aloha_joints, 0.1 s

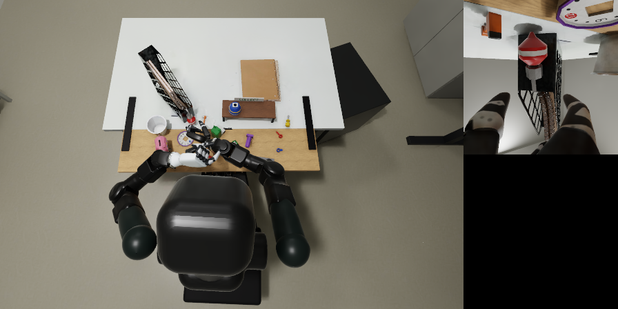R joints -57 -4 67 29 -137 -3 -6, 523 163 98, 84 49 -25, -51 86 -1, 56, tips 11 29 210, 16 100 204, -3 55 138, -25 64 135, -47 75 135. L joints -33 36 -31 -25 119 -2 43, 340 26 299, 54 -84 -9, -68 -50 54, 48, tips 6 41 186, 16 140 186, 25 88 133, 47 96 126, 69 107 120. Camera 31 -35 1120, 32 0 -95, 4 -100 1
[-0.577, 0.633, -0.547, -0.435, 2.076, -0.041, 0.758, 0.51, 0.006, 0.041, 0.186, 0.016, 0.140, 0.186, 0.025, 0.088, 0.133, 0.047, 0.096, 0.126, 0.069, 0.107, 0.120, -1.000, -0.065, 1.168, 0.504, -2.384, -0.047, -0.104, 0.58, 0.011, 0.029, 0.210, 0.016, 0.100, 0.204, -0.003, 0.055, 0.138, -0.025, 0.064, 0.135, -0.047, 0.075, 0.135]

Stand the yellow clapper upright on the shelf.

[-0.577, 0.633, -0.547, -0.435, 2.076, -0.041, 0.758, 0.57, 0.006, 0.041, 0.186, 0.016, 0.139, 0.186, 0.025, 0.088, 0.133, 0.047, 0.096, 0.126, 0.069, 0.107, 0.120, -0.975, -0.257, 1.112, 0.212, -2.309, -0.212, 0.015, 0.65, 0.011, 0.030, 0.210, 0.016, 0.100, 0.204, -0.003, 0.055, 0.138, -0.025, 0.064, 0.135, -0.047, 0.075, 0.135]
